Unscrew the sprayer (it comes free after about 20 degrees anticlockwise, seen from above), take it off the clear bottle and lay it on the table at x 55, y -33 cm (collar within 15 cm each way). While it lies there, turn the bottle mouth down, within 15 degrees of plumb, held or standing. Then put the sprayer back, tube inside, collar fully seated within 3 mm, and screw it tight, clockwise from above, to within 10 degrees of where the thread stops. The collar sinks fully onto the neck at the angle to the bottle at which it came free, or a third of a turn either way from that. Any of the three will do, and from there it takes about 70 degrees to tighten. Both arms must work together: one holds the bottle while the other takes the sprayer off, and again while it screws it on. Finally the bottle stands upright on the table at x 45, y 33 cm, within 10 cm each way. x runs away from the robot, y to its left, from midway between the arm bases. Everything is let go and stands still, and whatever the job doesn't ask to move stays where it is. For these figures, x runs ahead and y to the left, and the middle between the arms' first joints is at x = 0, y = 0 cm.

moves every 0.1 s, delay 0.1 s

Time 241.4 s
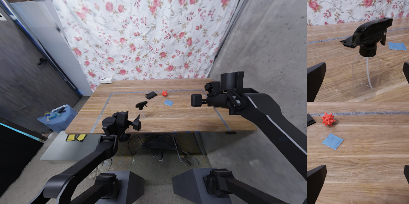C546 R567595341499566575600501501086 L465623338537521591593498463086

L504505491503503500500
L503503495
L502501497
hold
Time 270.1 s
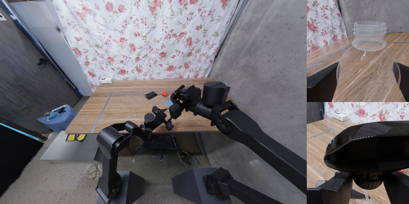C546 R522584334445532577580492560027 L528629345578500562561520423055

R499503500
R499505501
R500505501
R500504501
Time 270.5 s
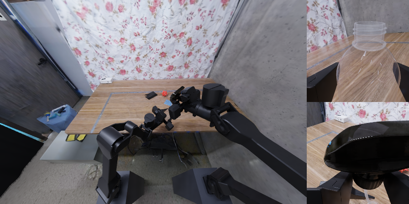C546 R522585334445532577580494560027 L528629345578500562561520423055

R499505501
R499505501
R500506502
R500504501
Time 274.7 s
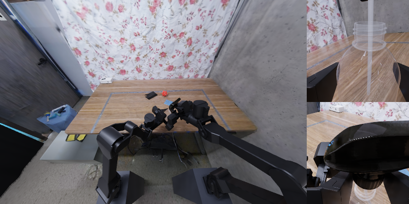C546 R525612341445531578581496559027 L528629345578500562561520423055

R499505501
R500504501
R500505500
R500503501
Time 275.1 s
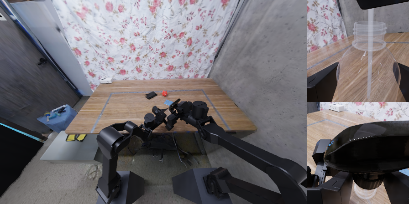C546 R524614341445531578581496559027 L528629345578500562561520423055

R500503501
hold
hold
hold
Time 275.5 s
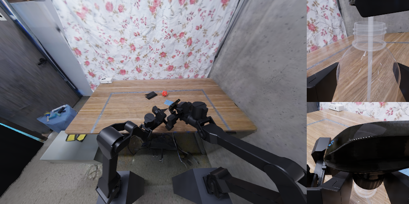C546 R524615342445531578581496559027 L528629345578500562561520423055

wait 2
R499501500
R499503501
R499505501
R499505501
R499505500
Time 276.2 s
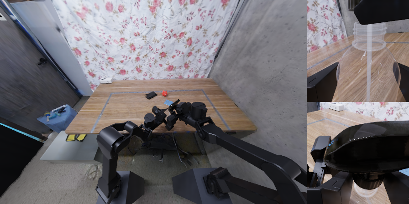C546 R524616342445531578581496559027 L528629345578500562561520423055

R500504500
R500505500
R499504501
R499504501
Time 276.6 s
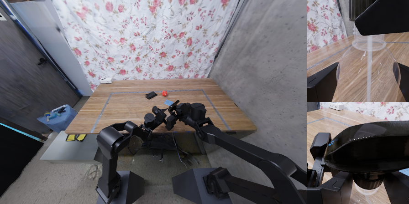C546 R524618342445531577581495559027 L528629345578500562561520423055

R499505501
R499505500
R500505501
R500503501
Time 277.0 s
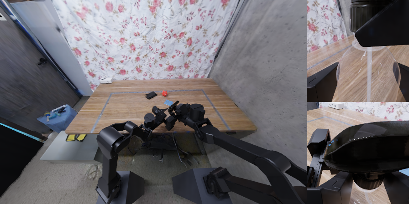C546 R524620343445531578581495559027 L528629345578500563561520424055

hold
hold
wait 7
R500500499500500500517
R501500500500501500517
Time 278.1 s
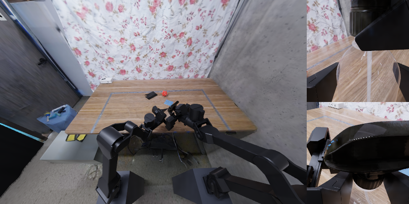C546 R524620343445532578581495559027 L528629345578500563561520424055

R500500500500501500516
hold
hold
hold
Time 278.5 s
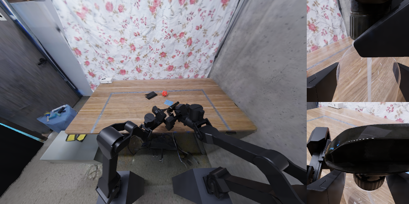C546 R524620343446532578581495558043 L528629345578500563561520424055

hold
hold
R504499497
R507497493
R509497491
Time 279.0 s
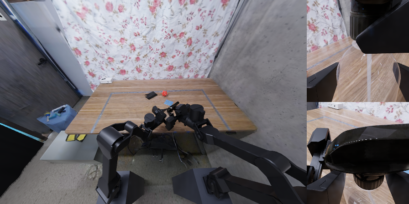C546 R524620342446531578581495558043 L528629345578500563561520424055

R508497491
R508498491
R509497491
R507495492500498493500
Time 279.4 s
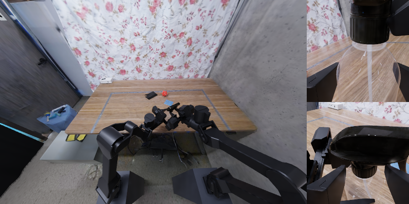C546 R528618338446531578581496558043 L528629345578500563561520424055

R506493493500497487500
R505491493501495484500
R505491494501495484500
R505491495501495483500
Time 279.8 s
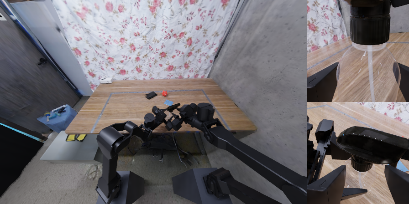C546 R530615335448540576576482562043 L528629345578500563561520424055

R504490496501495484500
R502489497501494484500
R502489497500494484500
R501489498500493484500
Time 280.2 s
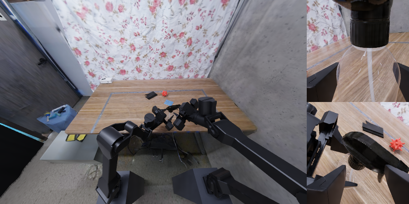C546 R532611334452550572565465568043 L528629345578500563561520424055

R501489499500492484500
R500490499500491484500
R499489500500492485500
R499489501499491485500
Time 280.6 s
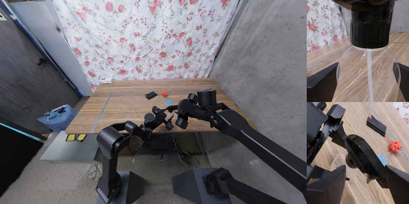C546 R532606333455560567548453574043 L528629345578500563561520424055

R498489502499491485500
R497489503500490485500
R497491503499489485500
R496491504499489485506
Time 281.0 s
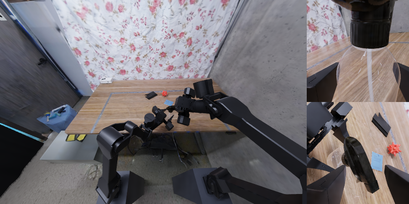C546 R531601334460569561527446579043 L528629345578500563561520424055

R495492505499488485505
R496496504499488485505
R498498503499488486500
R499500501499488486500
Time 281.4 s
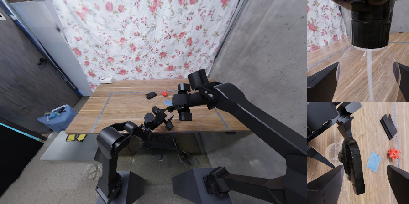C546 R530599336465577553502444583048 L528629345578500563561520424055

R499500501498488486500
R499499501498487486500
R499499501498487487500
R499500501497486487505
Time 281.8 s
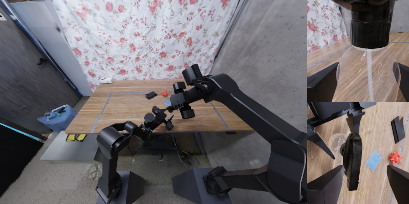C546 R529598337472584546477448582048 L528629345578500563561520424055

R498500501497486487505
R498500501497486487505
R499500502497485488500
R499500501496485488500
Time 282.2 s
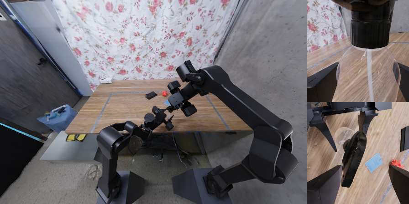C546 R529598337479590537453457577052 L528629345578500563561520424055

R499500501496485488500
R499500500498491493500
R500500501500496498500
hold
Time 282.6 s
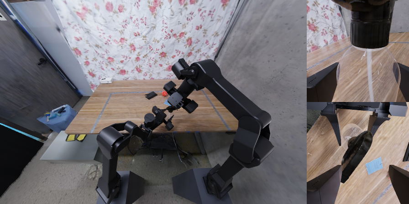C546 R528598338484594531436467569052 L528629345578500563561520424055

hold
hold
hold
R500504500497507501500
R499507500495514503500
